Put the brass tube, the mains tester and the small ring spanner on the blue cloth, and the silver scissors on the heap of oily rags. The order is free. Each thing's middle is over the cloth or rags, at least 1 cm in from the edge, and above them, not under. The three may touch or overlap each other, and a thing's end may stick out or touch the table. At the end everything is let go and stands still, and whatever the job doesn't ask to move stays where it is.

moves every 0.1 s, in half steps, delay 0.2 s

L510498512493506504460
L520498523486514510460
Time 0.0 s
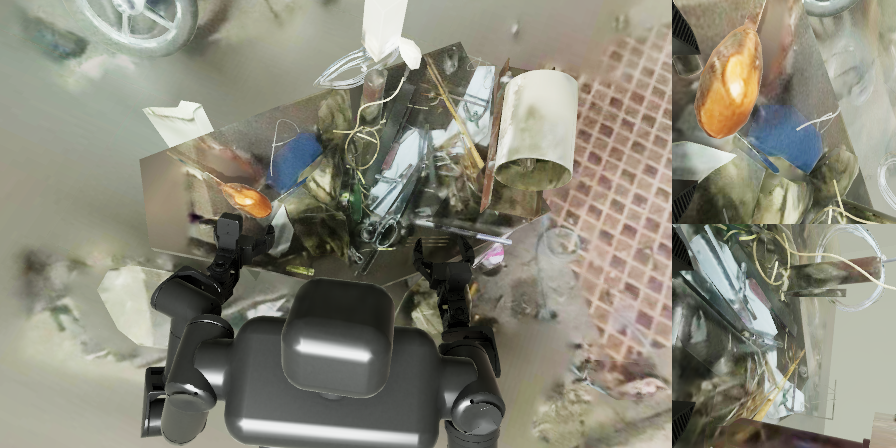C573 R569787338495530595600500505094e569762194 L451791347517563576597501477093e419775233

L535482554480524516460
L540482570470532524460e365422747
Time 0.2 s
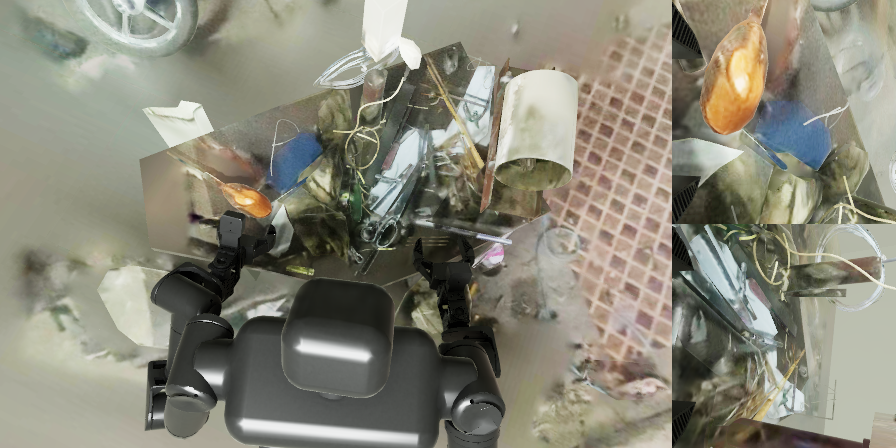C573 R569787338495530595600500505094e569762194 L454791348519566573596502473074e418776240

L549484581457540532461e355358790
L545480595447546541471e385308820
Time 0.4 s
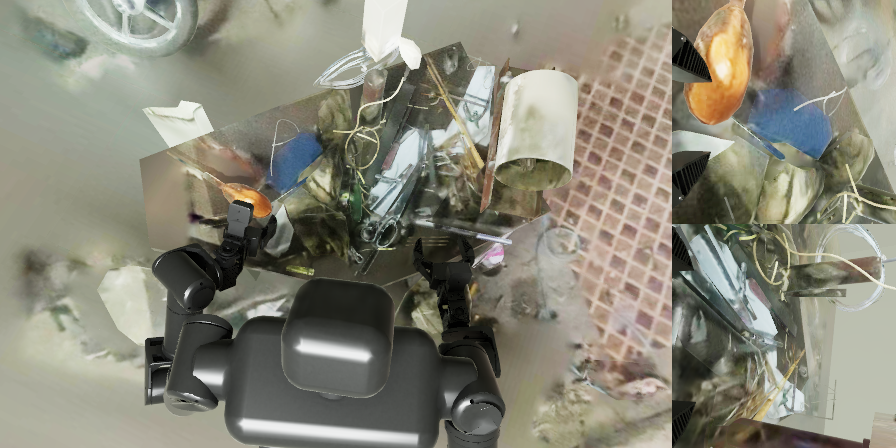C573 R569787338495530595600500505094e569762194 L459791352522569569594504466049e413775255

L527482605440546551484e446278821
L507482613440542558494e514260792
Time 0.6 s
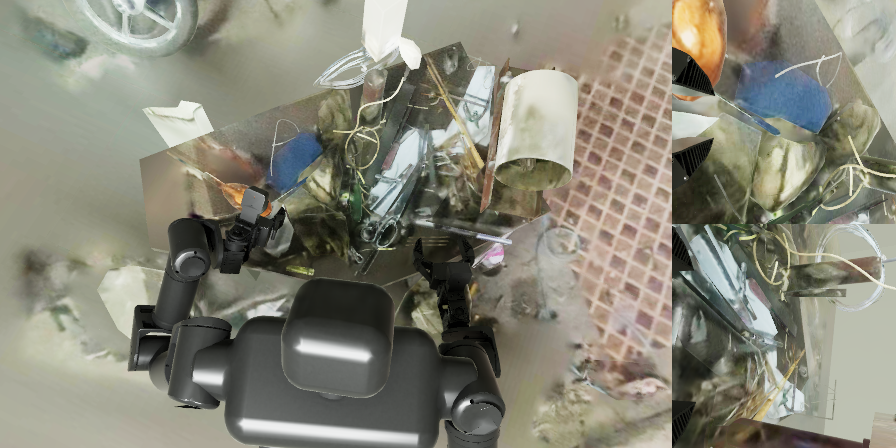C573 R569787338495530595600500505094e569762194 L471789358530579554585504448023e405764280

L498482613444540556500e554232749
L498478613448540555500e592204710
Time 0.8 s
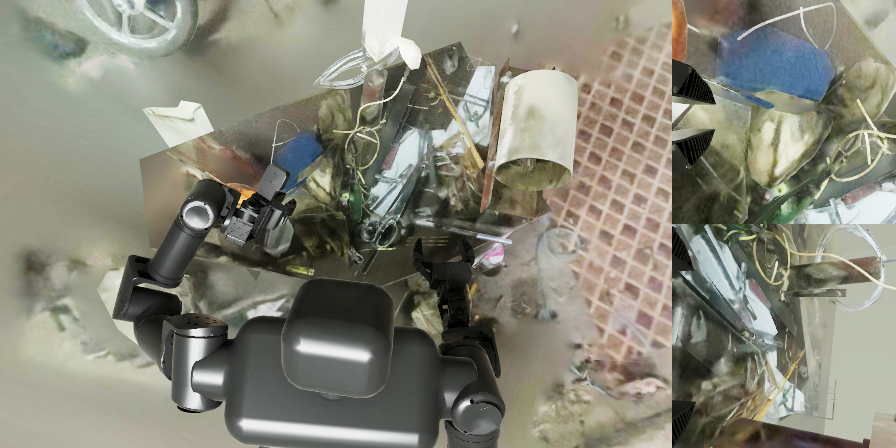C573 R569787338495530595600500505094e569762194 L475790362528587541579504438020e405754296

L486482600459534550500e605230655
L471486592468526547500e616280607
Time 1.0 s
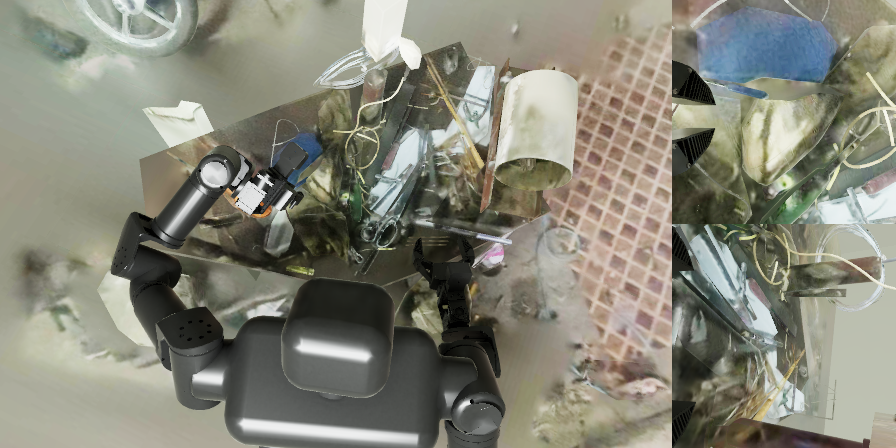C573 R569787338495530595600500505094e569762194 L480791367525594525569501428019e409738312

L461512580482514537500e594354564
L466540569491506526500e574416536
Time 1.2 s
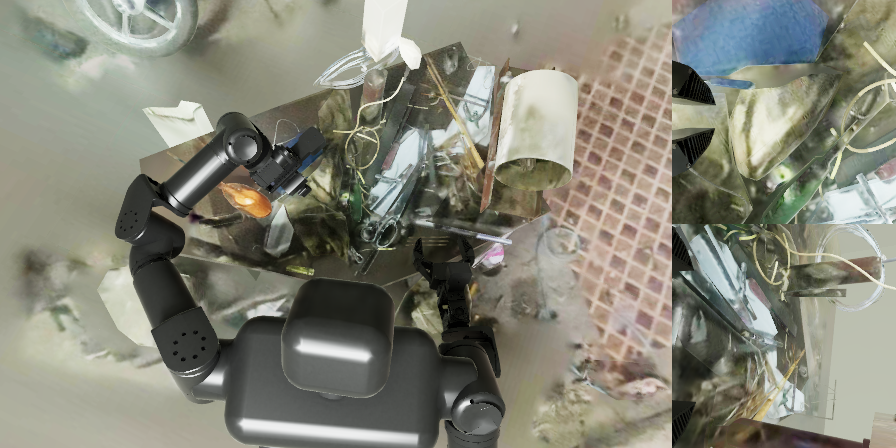C573 R569787338495530595600500505094e569762194 L482792372518598514562500421019e417723321

L474544545498500515500e543462517
L483538511500500508500
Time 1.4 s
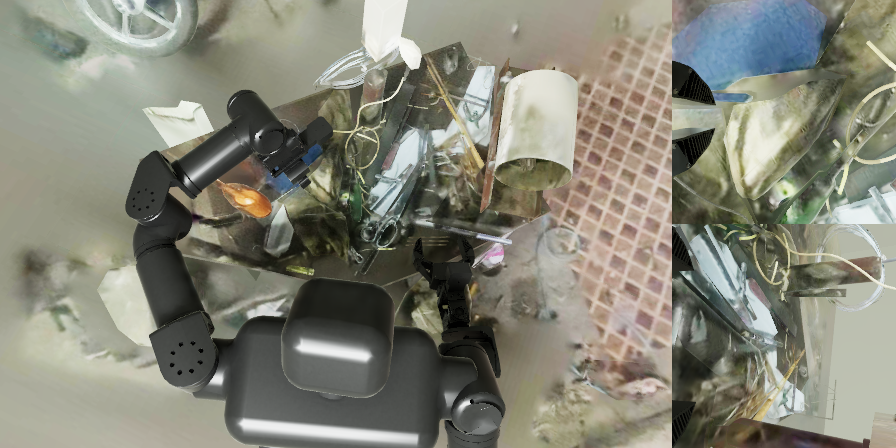C573 R569787338495530595600500505094e569762194 L480795379510599509559501420019e423715326

L496520499
L501508498
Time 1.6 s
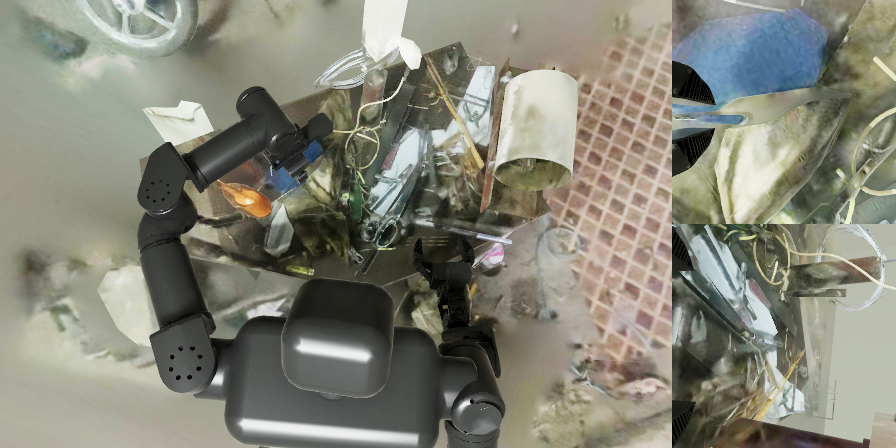C573 R569787338495530595600500505094e569762194 L478799380507599509560504420019e426713327

hold
hold
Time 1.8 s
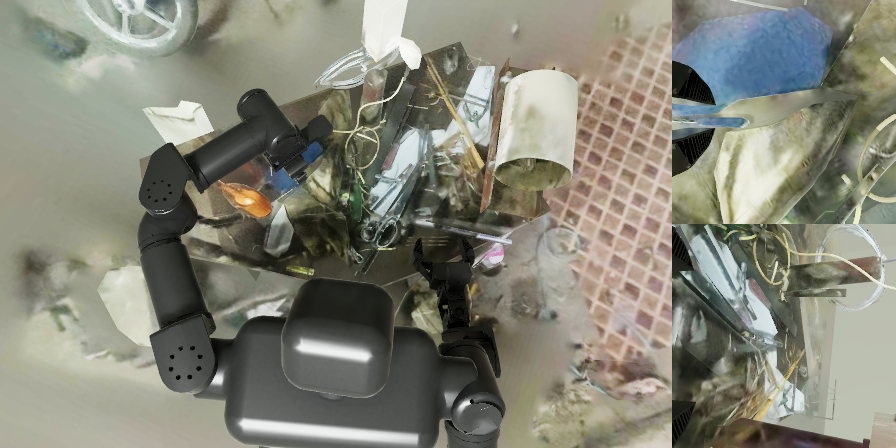C573 R569787338495530595600500505094e569762194 L478800380506599509560504420019e426713327

hold
L501520496500496500500
L500540492500494500500
L501550489498494499500
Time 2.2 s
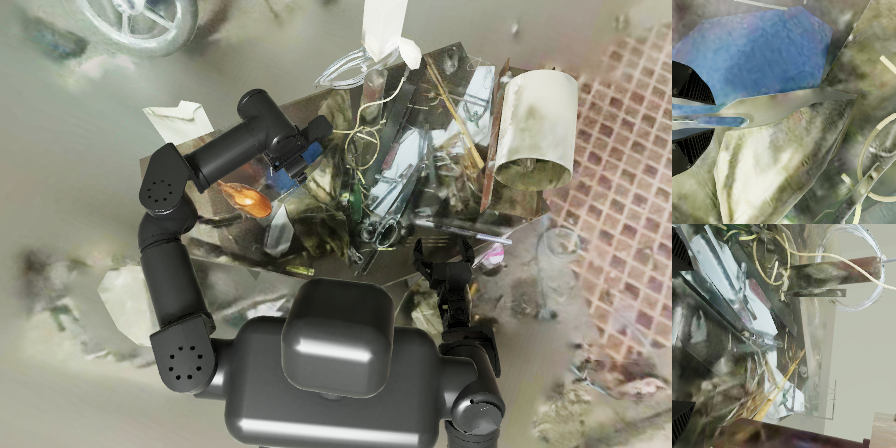C573 R569787338495530595600500505094e569762194 L478801380506599510560505420019e426714326

L500548494e504508501
L499538496e502498501
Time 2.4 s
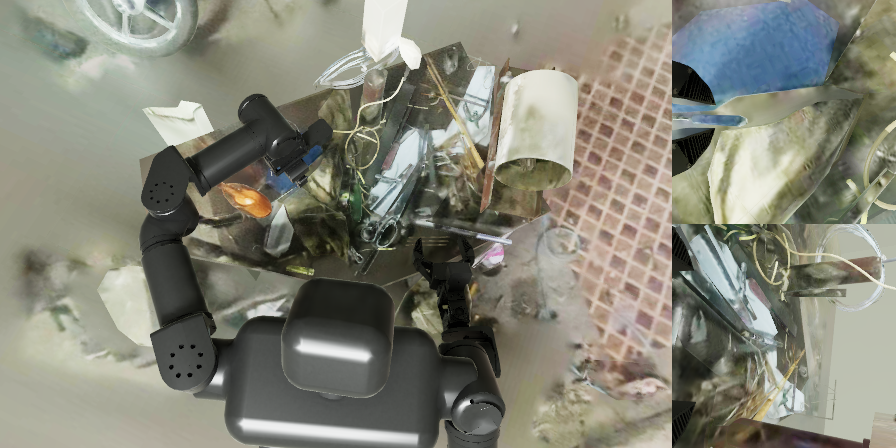C573 R569787338495530595600500505094e569762194 L478807379507599510562503422019e426716326

L494526495
L494522493
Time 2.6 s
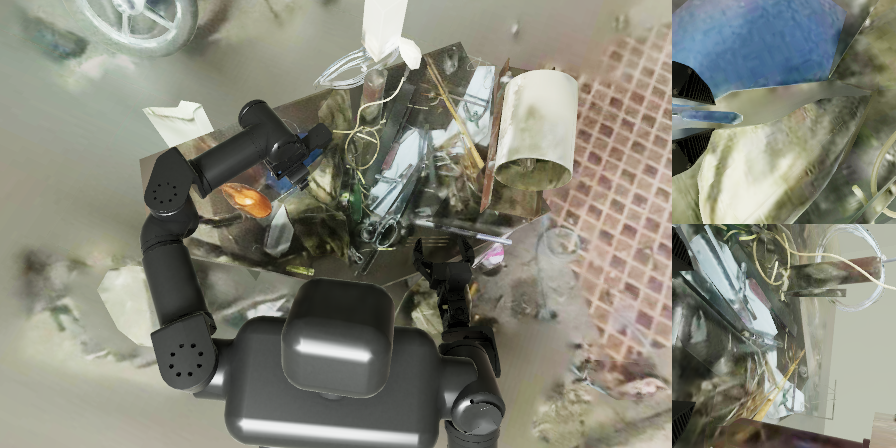C573 R569787338495530595600500505094e569762194 L478810379507599510562503422019e426717326

L495524489
L495522489
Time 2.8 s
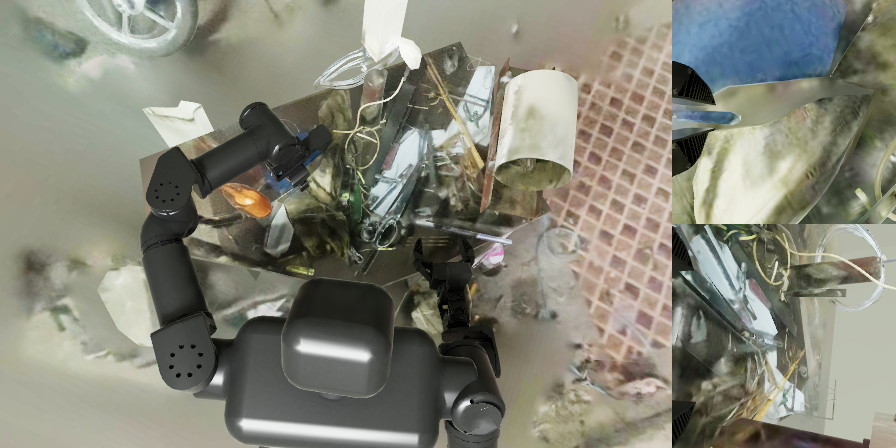C573 R569787338495530595600500505094e569762194 L478811379507599511562504422019e426717326

L495520485
L495518483
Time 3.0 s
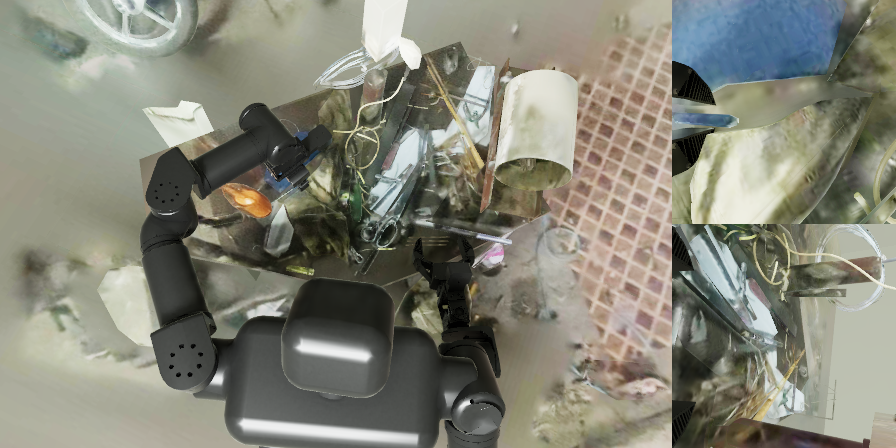C573 R569787338495530595600500505094e569762194 L478811380507599512562505422019e426717326

L495516485
L495514485
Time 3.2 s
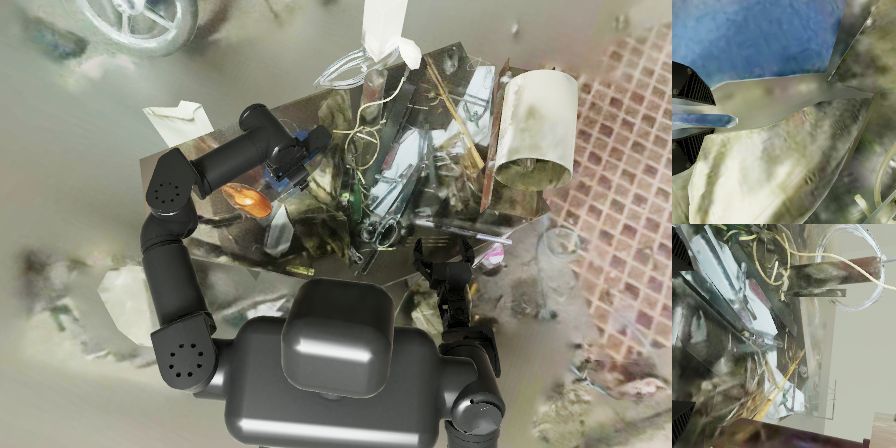C573 R569787338495530595600500505094e569762194 L478811380507599512562505422019e426717326

L495514485
L495514485
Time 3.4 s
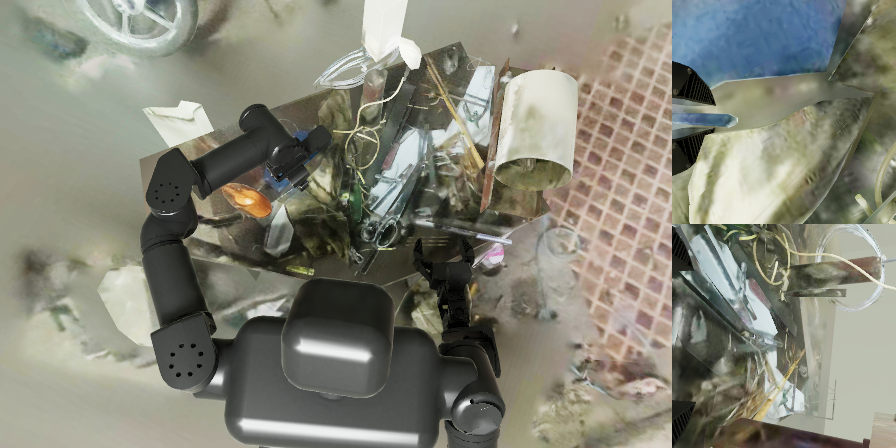C573 R569787338495530595600500505094e569762194 L478811380507599512563505422019e426717326

L495514485
L495514485
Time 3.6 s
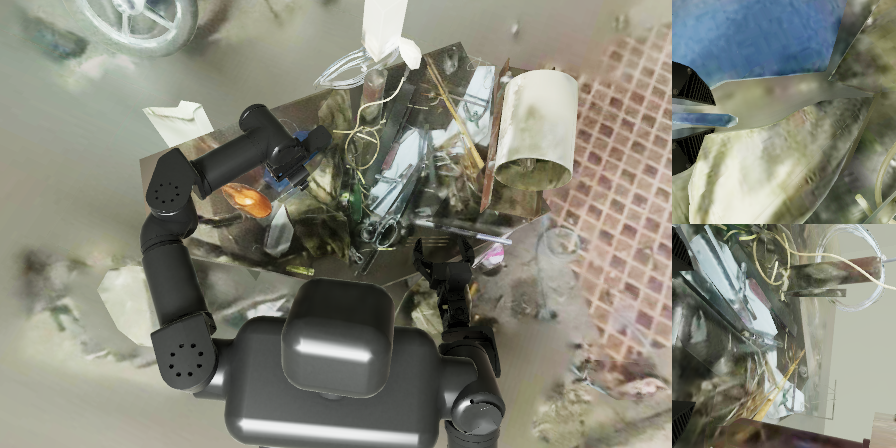C573 R569787338495530595600500505094e569762194 L478812380507599511563505422019e426717326

L495514485
L495514485496500501481
L495514485496500501481
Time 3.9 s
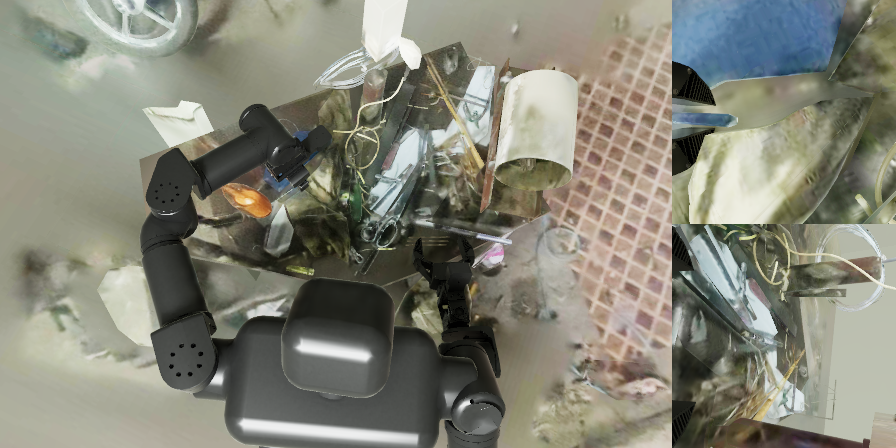C573 R569787338495530595600500505094e569762194 L478812380507599511563505422019e426717326

L494514487496500501488
L492512488496500501491
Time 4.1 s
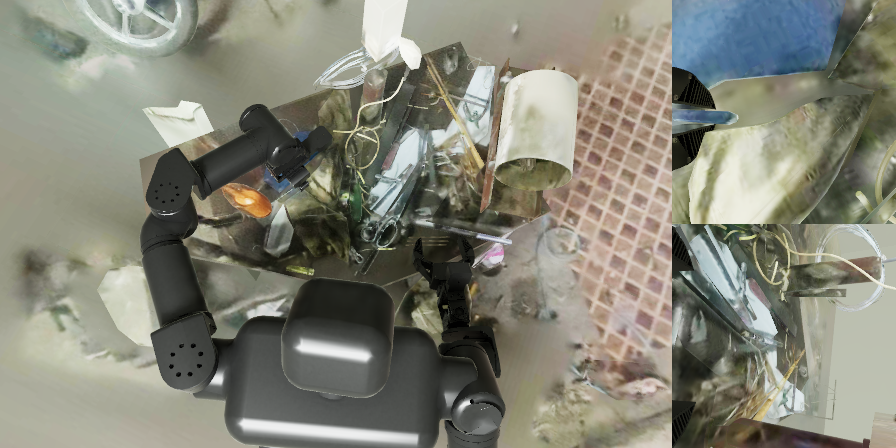C573 R569787338495530595600500505094e569762194 L479812379507599511562504422010e426717326

L493512490497500503491
L493512490497500503491
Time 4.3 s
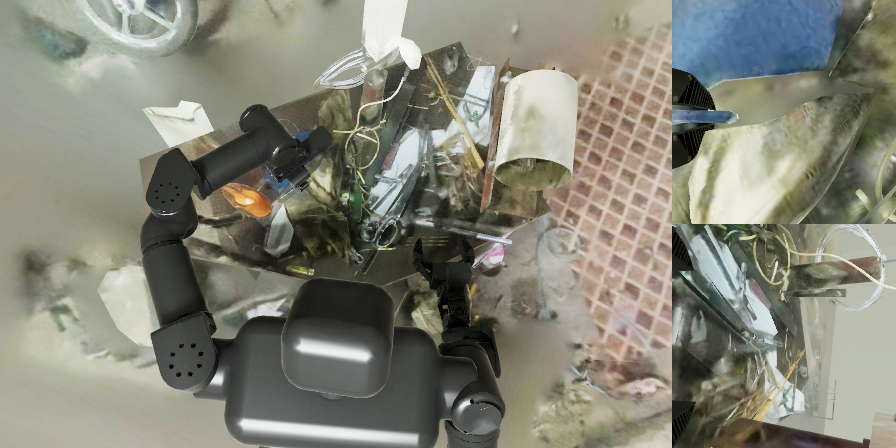C573 R569787338495530595600500505094e569762194 L479812379507599511562504422010e426717326

L493512490
L493512490
L493512490
L493512490
L493502492503496495491
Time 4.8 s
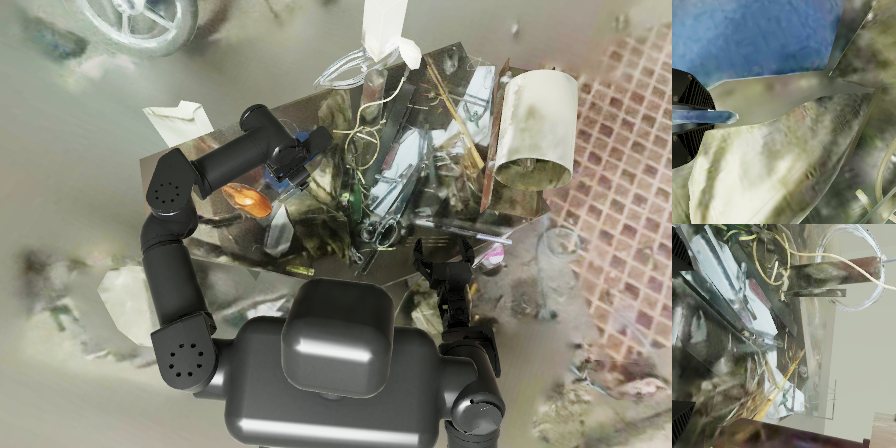C573 R569787338495530595600500505094e569762194 L479812379507599511562504422010e426717326

L494494493507492489491
L497482497512490484491
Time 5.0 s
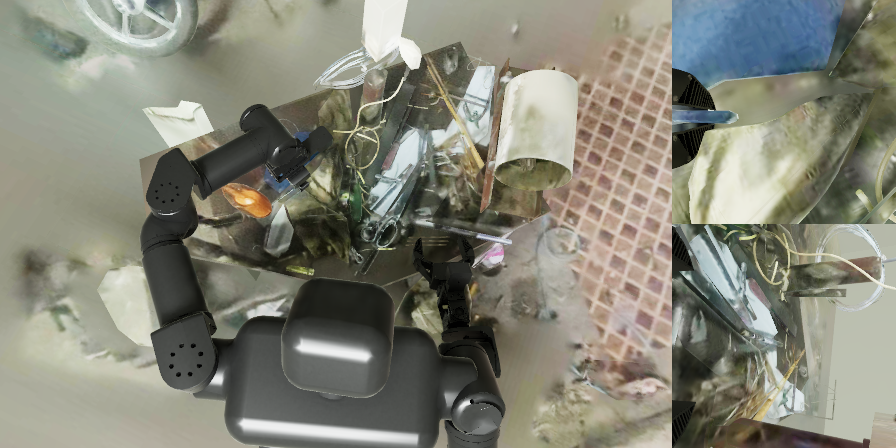C573 R569787338495530595600500505094e569762194 L478811379509599513564505423010e422718325

L505474503515490481491
L505472503515490481491
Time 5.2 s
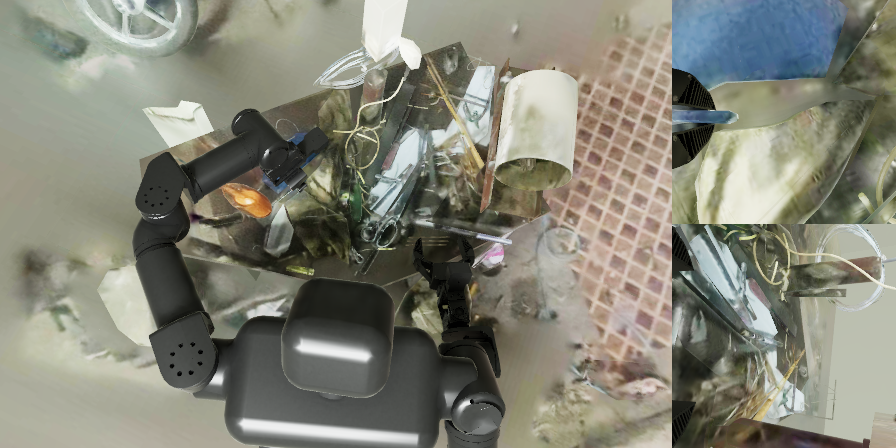C573 R569787338495530595600500505094e569762194 L478810379512598517566505425010e418719323

L503472503515490481491
L503478516509486489491
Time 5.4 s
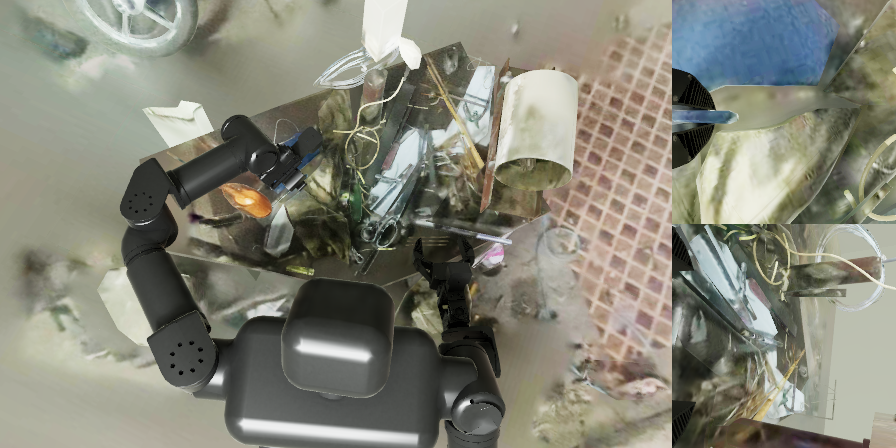C573 R569787338495530595600500505094e569762194 L478807379518595523569504428010e412720320

L500486527503480495491
L504488555498466501491
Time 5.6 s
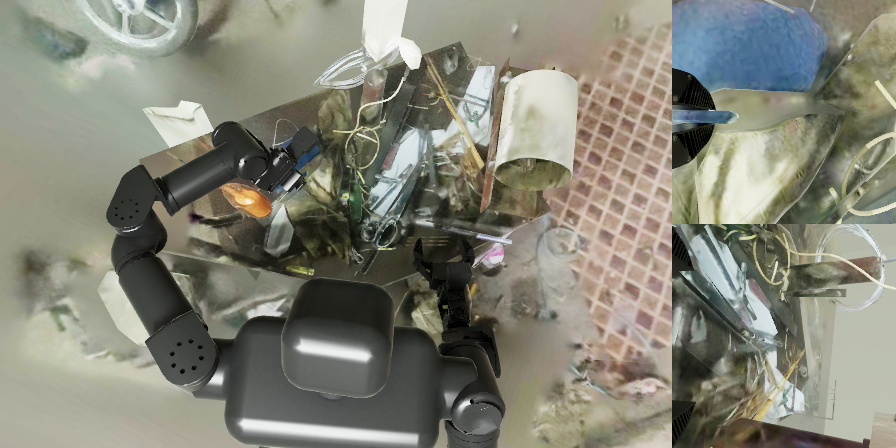C573 R569787338495530595600500505094e569762194 L478805380521594528573504432010e409720319

L502488577497454503491
L508484577490468507491
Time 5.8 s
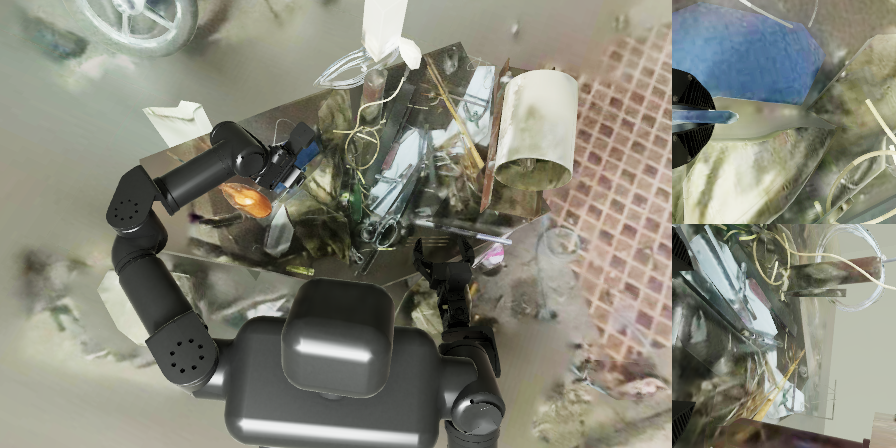C573 R569787338495530595600500505094e569762194 L478804385518594530580504440010e412721320

L506482569480486510491
L502484549488520508491
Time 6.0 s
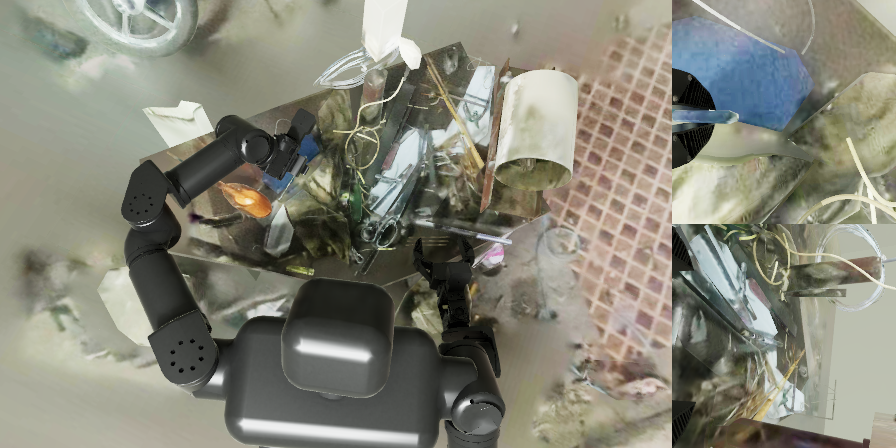C573 R569787338495530595600500505094e569762194 L479804392512595528587503451010e422720324

L491488534498544507491
L483496520498554507491
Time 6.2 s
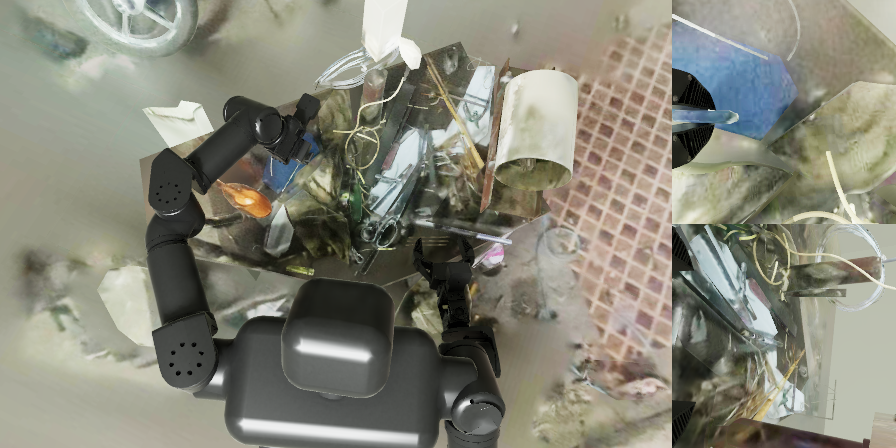C573 R569787338495530595600500505094e569762194 L480802399513597521581502442010e432715328

L491496517500556506491
L488498516500556506491
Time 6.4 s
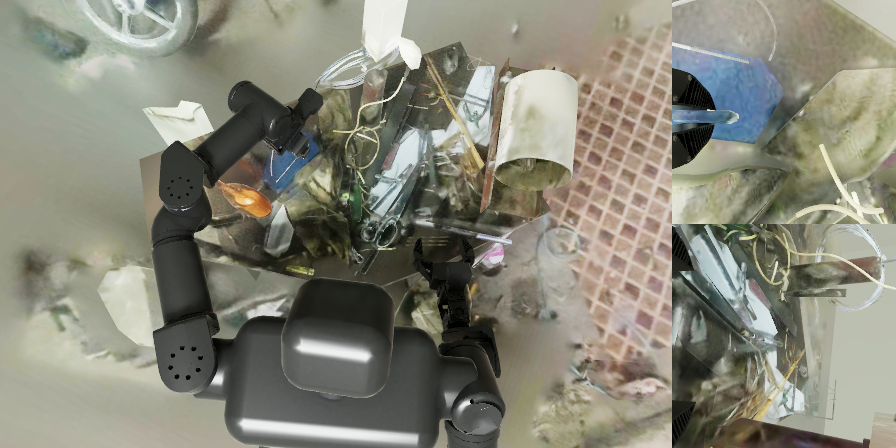C573 R569787338495530595600500505094e569762194 L480802400515597518571502430010e434712328

L488500514498556507491
L488500514499552504491
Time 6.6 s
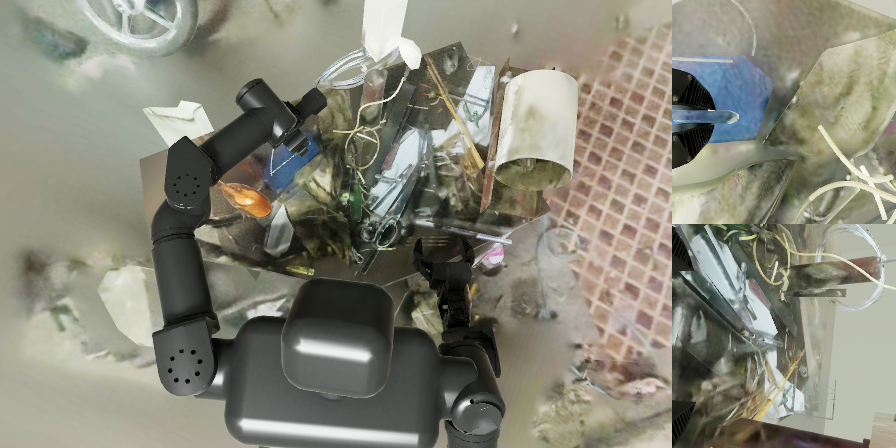C573 R569787338495530595600500505094e569762194 L479801402517597515555503417010e435709329

L488502514499546504491
L488510514500538506491
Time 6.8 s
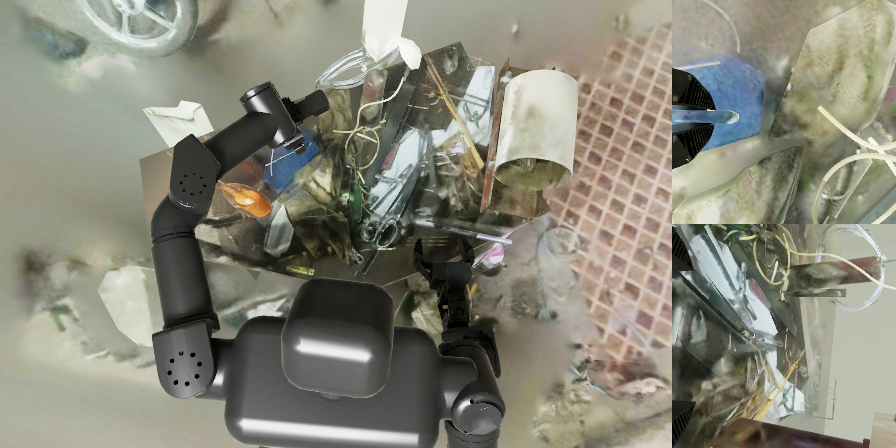C573 R569787338495530595600500505094e569762194 L479801403518598511537503407010e435708329

L492516515500534506491e515524502
L494518508500526506491e513528500
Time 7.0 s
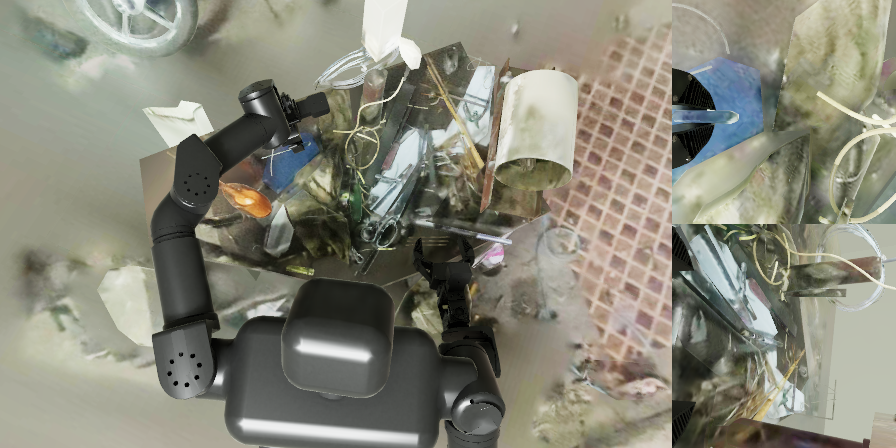C573 R569787338495530595600500505094e569762194 L478802405517598507519504402010e437709329

L497518505499518502491
L502516501498510501491
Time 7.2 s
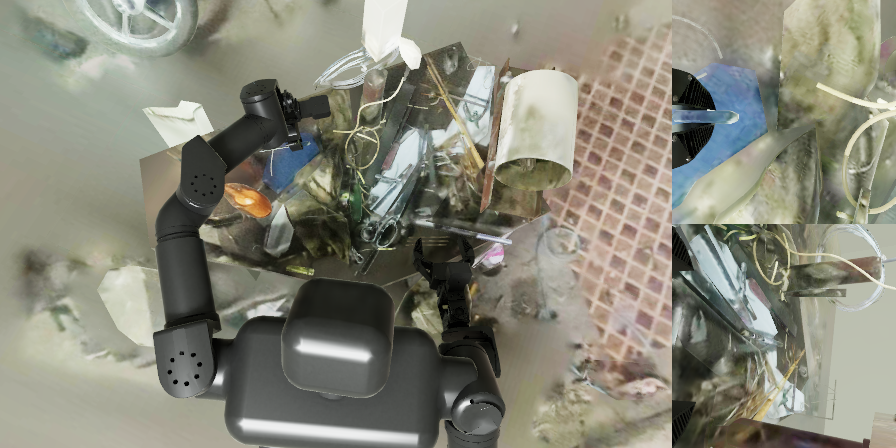C573 R569787338495530595600500505094e569762194 L477804405516599506513504401010e437711329

L499520502
L498514501
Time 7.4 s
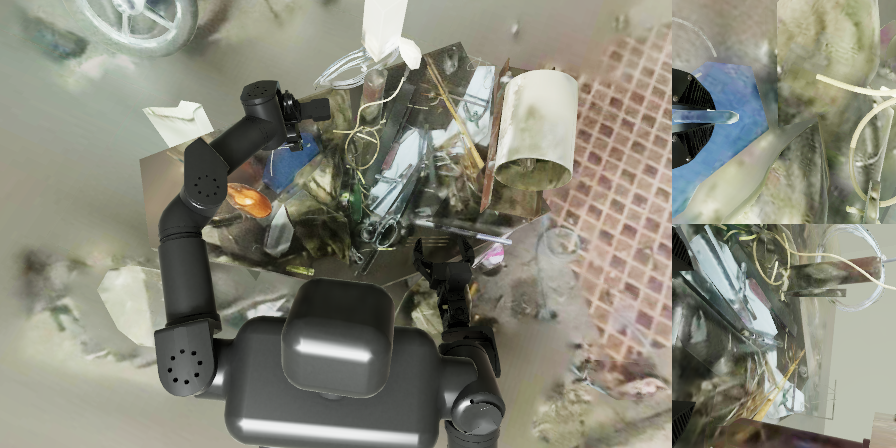C573 R569787338495530595600500505094e569762194 L477805406516599505508503400010e439713329

L499506498
hold
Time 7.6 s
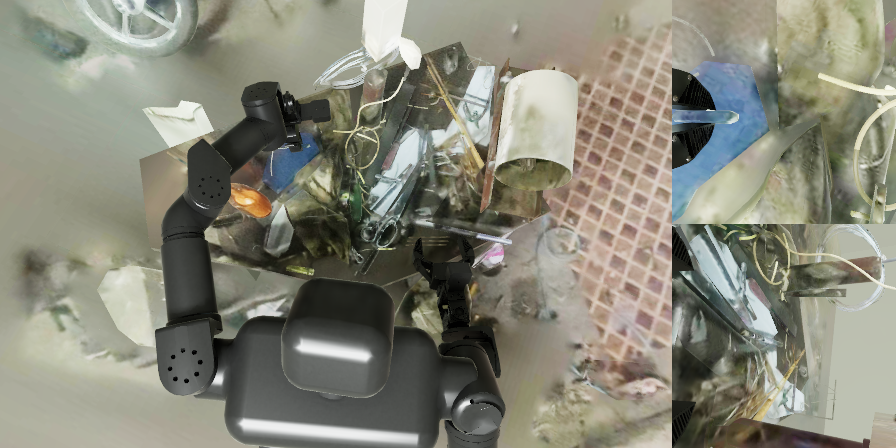C573 R569787338495530595600500505094e569762194 L477807406516599504508503400010e439714329

hold
L497500503
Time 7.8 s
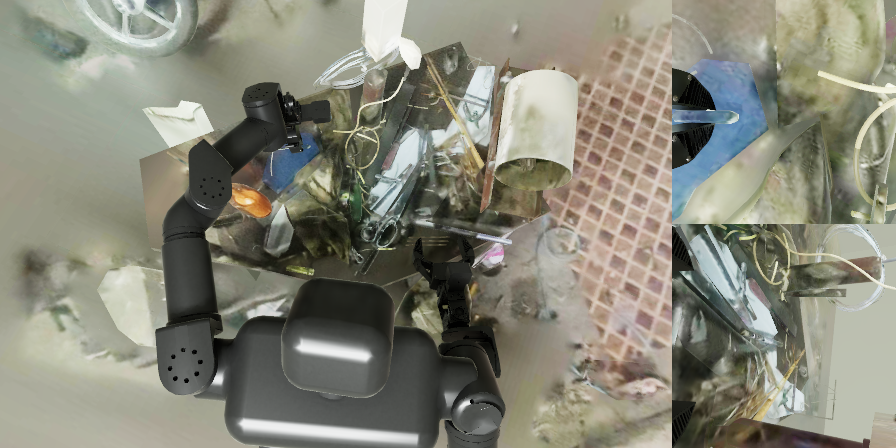C573 R569787338495530595600500505094e569762194 L478807405516599504508503400010e439714329

L497500503
hold
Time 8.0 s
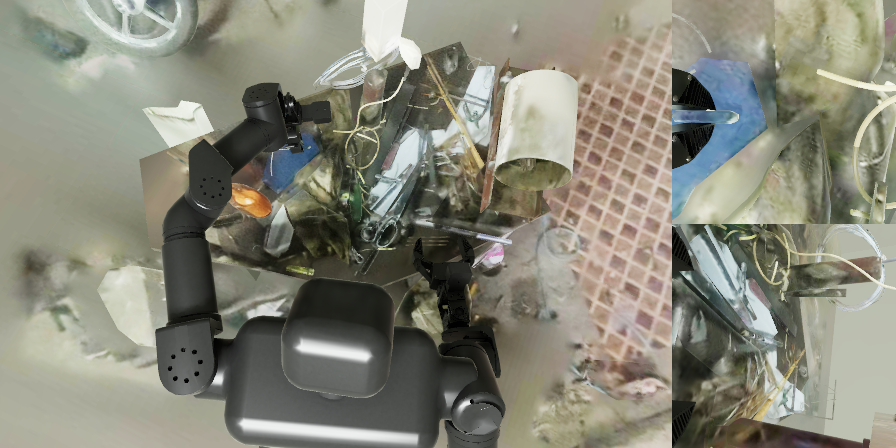C573 R569787338495530595600500505094e569762194 L477807406516599504508503400010e439714329

hold
hold
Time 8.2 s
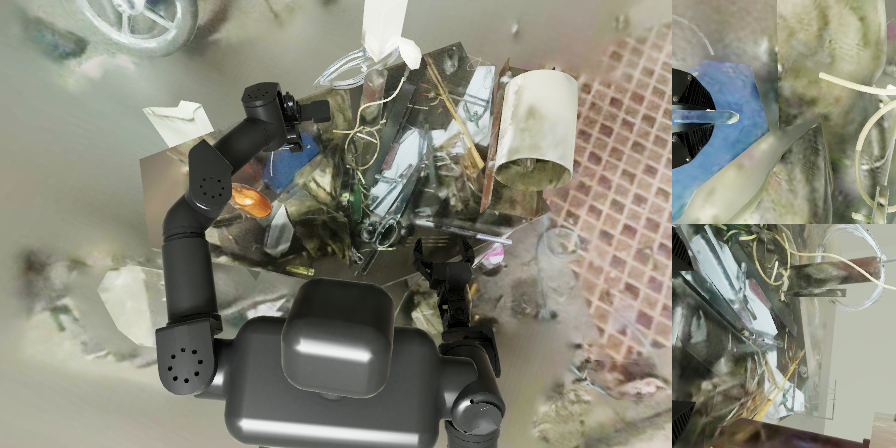C573 R569787338495530595600500505094e569762194 L477807406516599504508503400010e439714329

L500500500500500500514
L500500500500500500509
L500500500500500500506
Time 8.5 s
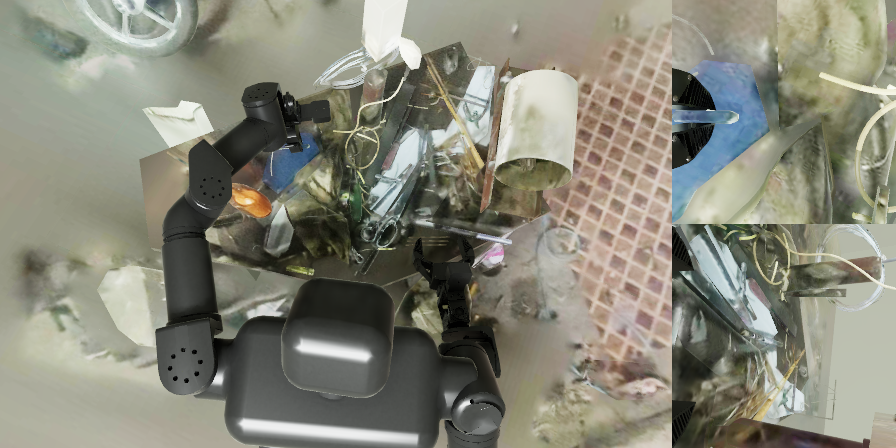C573 R569787338495530595600500505094e569762194 L477807406516599505508503400011e439714329

hold
hold
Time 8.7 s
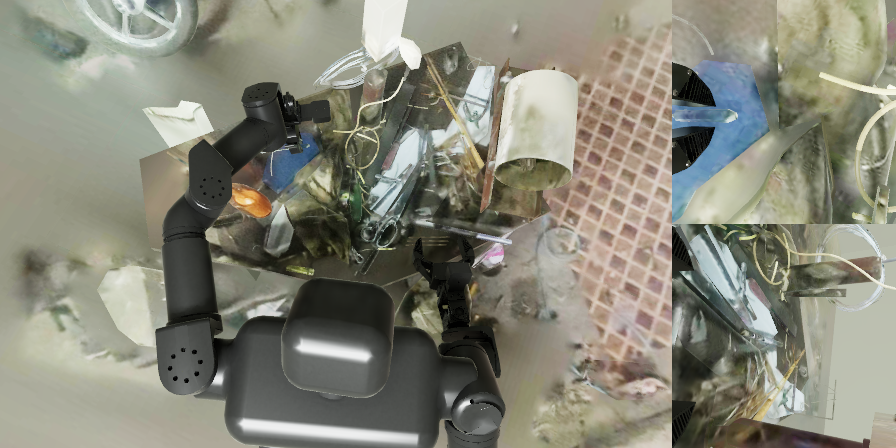C573 R569787338495530595600500505094e569762194 L477807406516599504508503400018e439714329

hold
hold
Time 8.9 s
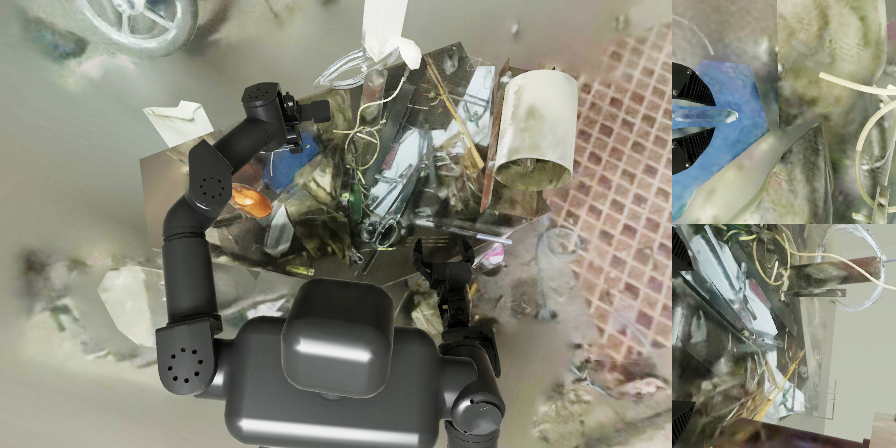C573 R569787338495530595600500505094e569762194 L477807406516599504508503400018e439714329

hold
L501476498
L501454498
L508430485502504499500
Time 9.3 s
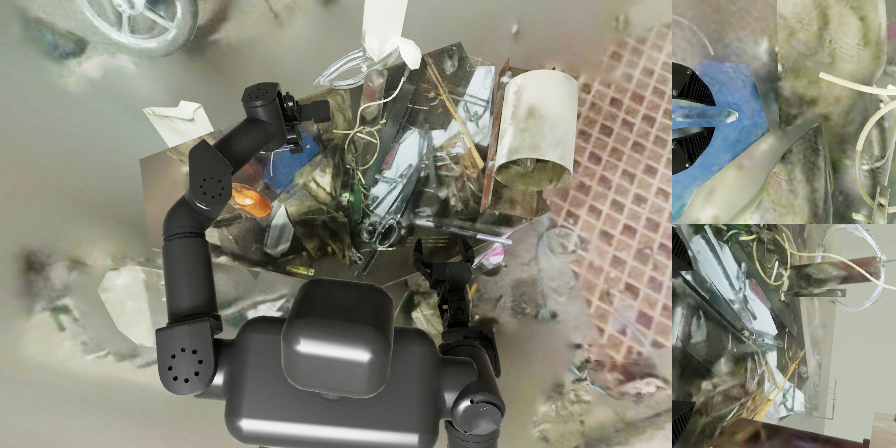C573 R569787338495530595600500505094e569762194 L477806405515599504508503400018e439713329

L516420468502506499500
L535440435501524504500
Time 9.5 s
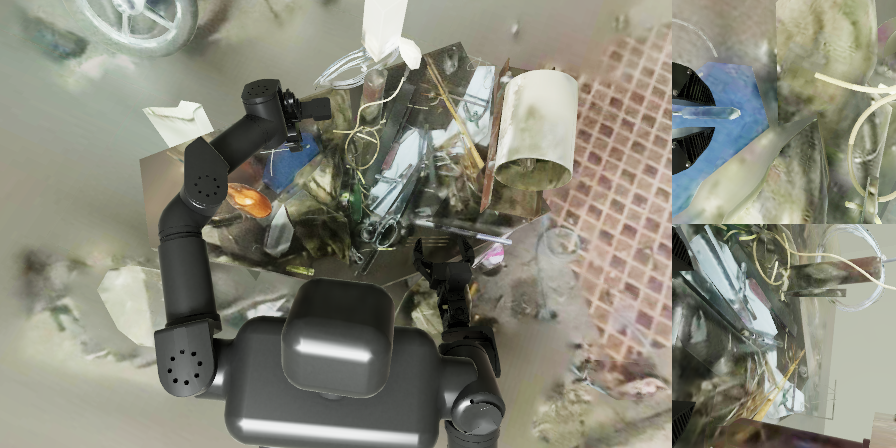C573 R569787338495530595600500505094e569762194 L478798403515599504507503400018e435707329

L551466412502540506500
L557490389502546506500e463472488
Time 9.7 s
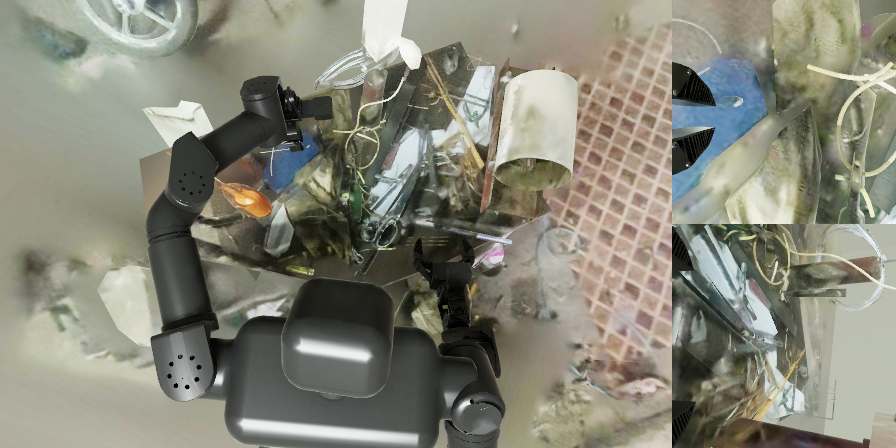C573 R569787338495530595600500505094e569762194 L481793399515599504501504400018e432702328

L554496386502544506500e470482490
L561496382500544506500
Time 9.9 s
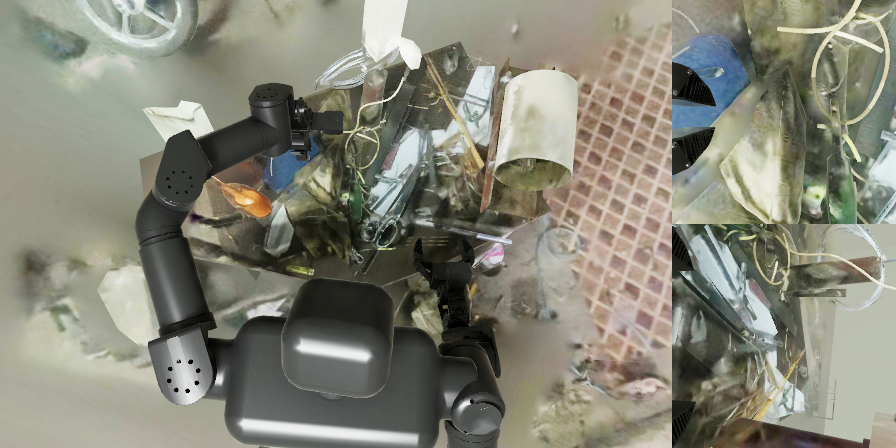C573 R569787338495530595600500505094e569762194 L486792388512599503484504401018e428699327

L562494386502544506500
L558496387502544506500
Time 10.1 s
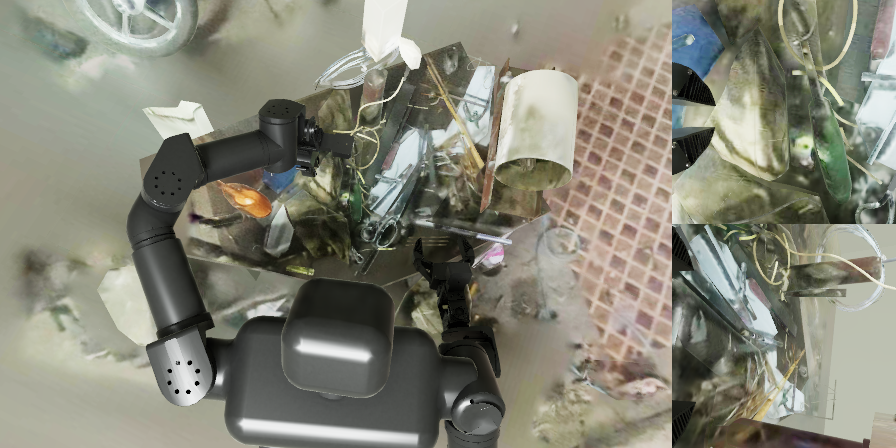C573 R569787338495530595600500505094e569762194 L492792376510599500469504405018e427697326

L557500383502544508500
L557498385502544508500
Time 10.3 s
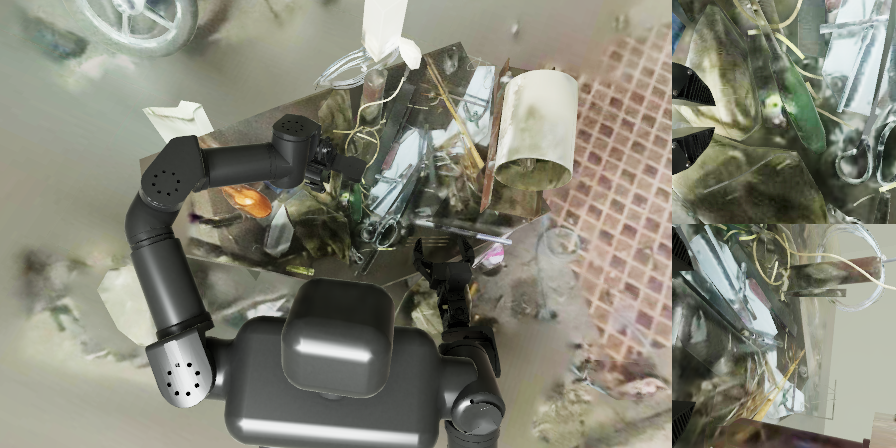C573 R569787338495530595600500505094e569762194 L500792361508600500451503413018e428693326

L556498387502544506500e533494505
L547504405502540506500e531504507
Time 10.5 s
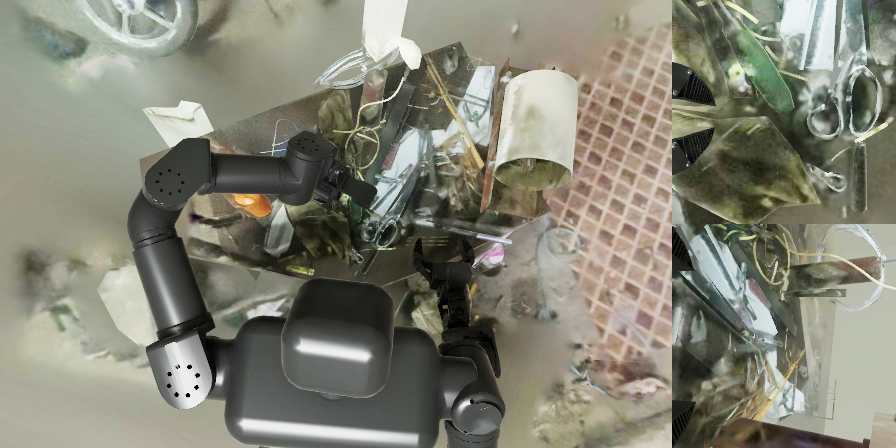C573 R569787338495530595600500505094e569762194 L505792350505600500438503422018e432692326

L543512412499534504500
L534524431501530504500
